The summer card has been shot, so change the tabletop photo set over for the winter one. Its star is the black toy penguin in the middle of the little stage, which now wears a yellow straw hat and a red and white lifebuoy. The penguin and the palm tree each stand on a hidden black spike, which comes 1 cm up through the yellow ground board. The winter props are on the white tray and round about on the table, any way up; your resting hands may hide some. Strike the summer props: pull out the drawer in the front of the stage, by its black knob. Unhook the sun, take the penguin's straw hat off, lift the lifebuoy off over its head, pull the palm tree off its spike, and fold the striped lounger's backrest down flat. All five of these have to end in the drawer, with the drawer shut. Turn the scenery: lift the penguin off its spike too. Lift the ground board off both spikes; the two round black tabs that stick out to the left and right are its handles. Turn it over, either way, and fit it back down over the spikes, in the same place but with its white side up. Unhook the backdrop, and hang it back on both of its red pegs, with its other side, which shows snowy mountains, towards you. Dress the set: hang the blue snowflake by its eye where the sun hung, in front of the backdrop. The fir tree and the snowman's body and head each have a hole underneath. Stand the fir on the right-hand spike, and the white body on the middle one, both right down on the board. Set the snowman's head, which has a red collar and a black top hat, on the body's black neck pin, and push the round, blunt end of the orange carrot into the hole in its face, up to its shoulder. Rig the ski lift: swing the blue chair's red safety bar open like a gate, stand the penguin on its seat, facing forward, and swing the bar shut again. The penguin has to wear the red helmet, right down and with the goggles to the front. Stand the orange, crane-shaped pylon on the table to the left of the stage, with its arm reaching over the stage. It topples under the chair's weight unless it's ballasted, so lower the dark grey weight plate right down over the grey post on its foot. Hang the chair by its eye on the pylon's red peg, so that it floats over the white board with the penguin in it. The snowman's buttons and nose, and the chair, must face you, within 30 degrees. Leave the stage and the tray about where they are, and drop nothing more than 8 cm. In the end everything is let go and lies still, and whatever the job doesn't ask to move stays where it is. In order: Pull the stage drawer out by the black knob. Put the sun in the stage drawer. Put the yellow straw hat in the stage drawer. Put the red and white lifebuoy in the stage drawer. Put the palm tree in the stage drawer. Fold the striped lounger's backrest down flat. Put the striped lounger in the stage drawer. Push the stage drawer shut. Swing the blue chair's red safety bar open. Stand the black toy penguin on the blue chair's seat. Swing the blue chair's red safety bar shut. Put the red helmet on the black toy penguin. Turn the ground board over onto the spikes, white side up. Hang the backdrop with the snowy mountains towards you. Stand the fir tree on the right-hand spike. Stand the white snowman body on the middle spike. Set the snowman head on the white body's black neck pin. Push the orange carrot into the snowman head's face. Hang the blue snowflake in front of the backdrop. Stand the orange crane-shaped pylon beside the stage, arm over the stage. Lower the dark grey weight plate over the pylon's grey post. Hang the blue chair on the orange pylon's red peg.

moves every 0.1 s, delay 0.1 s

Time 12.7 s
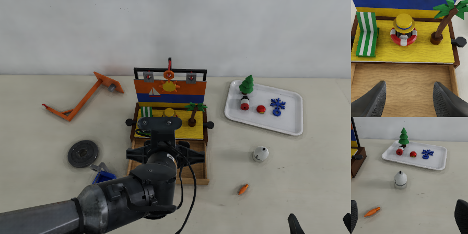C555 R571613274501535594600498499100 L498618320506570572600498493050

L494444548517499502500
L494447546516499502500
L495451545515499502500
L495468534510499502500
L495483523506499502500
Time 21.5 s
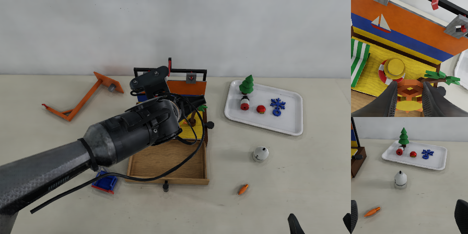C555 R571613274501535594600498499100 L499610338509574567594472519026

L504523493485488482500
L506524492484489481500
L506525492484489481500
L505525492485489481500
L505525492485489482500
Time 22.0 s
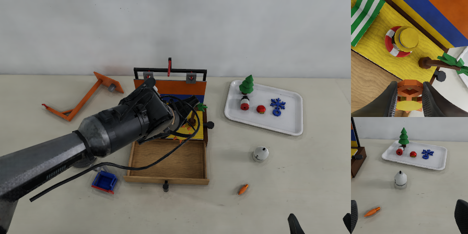C555 R571613274501535594600498499100 L500620332518586549579458545026

L506525493485490482500
L506524493486490482500
L506524493486489482500
L505524493486489482500
L505524494486489482500
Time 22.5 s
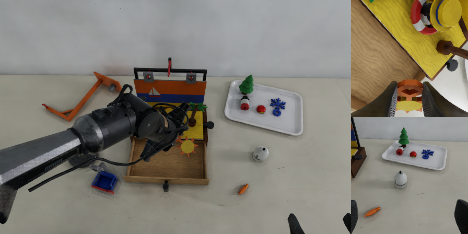C555 R571613274501535594600498499100 L502629326532589532561455565026

L505523495486489482500
L505523495486489483500
L504523495486488483500
L503522496486488484500
L501520499490489487500
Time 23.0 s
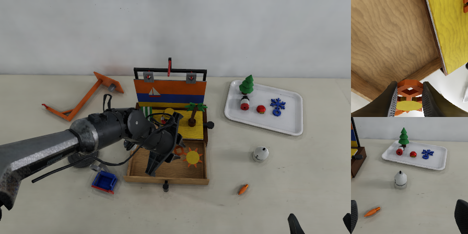C555 R571613274501535594600498499100 L504637320547586518543460581026

L500518502493491490500
L498520505497493494500
L497521506499495497500
L496518507500496499500
L495516507500496500500
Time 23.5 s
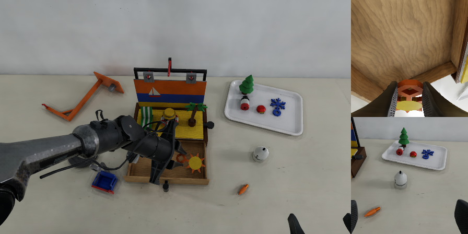C555 R571613274501535594600498499100 L506644318557581513530465589026

L495515508501497500500
L494515508501497501500
L494515507501497501500
L494514507500497501500
L495514506
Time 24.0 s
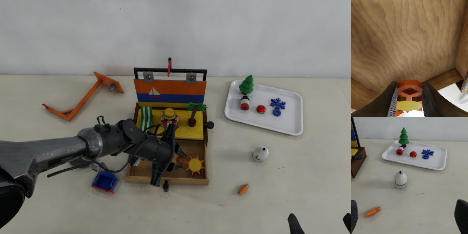C555 R571613274501535594600498499100 L506648318558581513529465589026

L495512506
L494509507
L494507507501497501500
L494507506
L494506506
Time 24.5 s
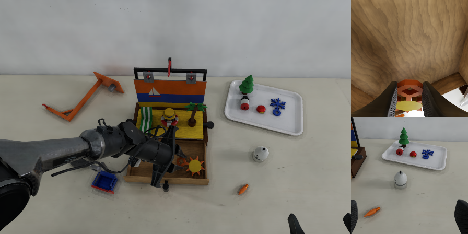C555 R571613274501535594600498499100 L506650318558581513529465589026

L494506506
L495505505
L497503503
L499502501
hold
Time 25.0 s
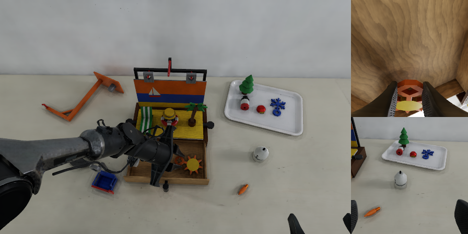C555 R571613274501535594600498499100 L505652320557581515527465589026

hold
hold
hold
R496487505496499502464 L500500500500500500517
R491475510492497504464 L500500500500500500517
R487465517490496505479 L500500500500500500510
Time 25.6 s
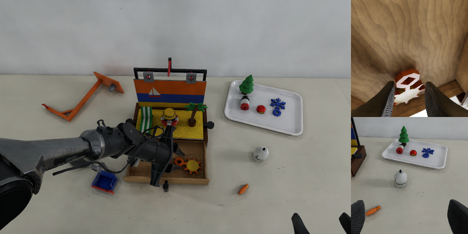C555 R571613275501537593600498499085 L505652320557581515527465590032

R484463521489496505500
R485468522489497505500
R483473525489498504500 L496494498
R481477529489499503500 L492488497
R481478531489500502500 L489482497
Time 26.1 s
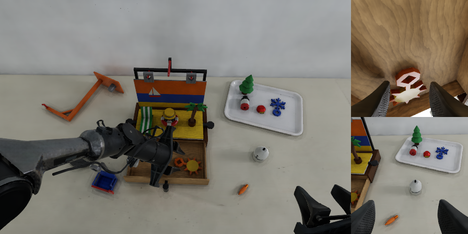C555 R565598284492551586600507505065 L504652319556581515527465590042

R489484522493501501500 L492484499
R488488523494500499500 L491483497501502500500
R483491527493499499500 L488481494500503501500
R479489533492500500500 L486478493501503502500
R485491524495500500500 L490483494
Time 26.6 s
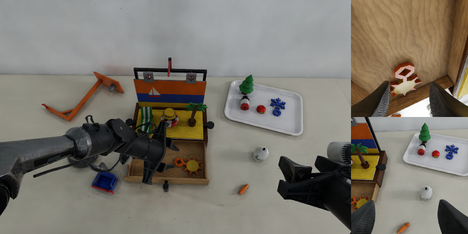C555 R559593294491559580599510504065 L500647320556581517527463589042

R484495523495500499500 L486482494502505503500
R480499527494500498500 L481478493503507505500
R475496532494501499500 L475473493505509507500
R482498523496501499500 L481480495504507506500
R482501522496501498500 L480480494504508507500
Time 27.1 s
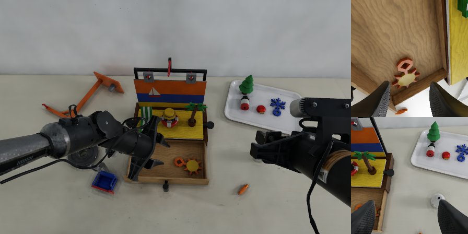C555 R550591308491567574599511503065 L493638319552583518536459584042

R478503525496501498500 L477478493504508508500
R472504530495501498500 L472473493506510509500
R480503521497501498500 L478480495504507507500
R480505520497501498500 L478482494504507507500
R477507522497501497500 L476480494505508508500
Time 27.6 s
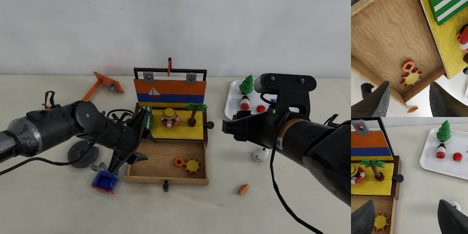C555 R541593318492571570599511501065 L484629318547586519548457577042

R471509526497501497500 L471476493506510509500
R479507518498501498500 L478482495505508507500
R479509517498501498500 L477483495505509507500
R475511518498501497500 L475481495506509508500
R469514521498501497500 L471478494507511510500
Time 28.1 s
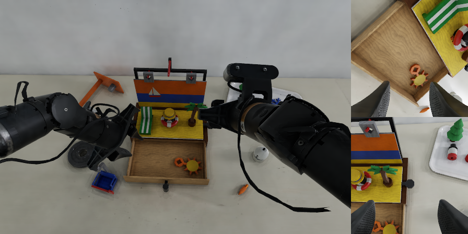C555 R533597325494574567600509499065 L476623318542588521558456569042

R478510515 L478484495505508508500
R478512514499502498500 L477485495505509508500
R475514515499502497500 L475483496507509508500
R469518517499502497500 L470480495508510510500
R479513512500501497500 L478485495506508508500
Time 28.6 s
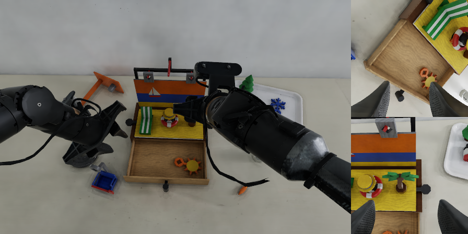C555 R520604333496576565600507498065 L465615317535590525571457556042

R479514510500501497500 L477488495505508508500
R476516511500502497500 L474487494506509509500
R470520512500502497500 L470485494507510510500
R479515508 L477488495505508508500
R479516507501501497500 L475489495505509508500
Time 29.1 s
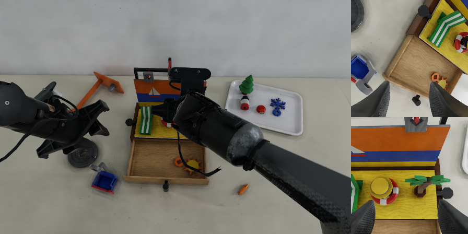C555 R510611338499577564600505496065 L457610316530591530580459544042

R477518508501502497500 L471488494507510510500
R476519508501502497500 L470488494507510510500
R481521509 L468487494508511511500
R487518510 L468488494508511511500
R491515511 L470489494507511511500
